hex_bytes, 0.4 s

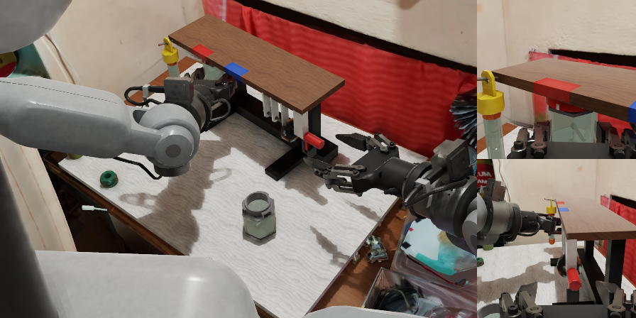R 70 568 581, -62 26 74, 77 0 64, 72. L -106 579 843, 19 22 96, 98 0 -20, 52. Camera 736, -8 70 71, 99 12 0

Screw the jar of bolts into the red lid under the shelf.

8008008008008008002FF8008078008037FE8033B6
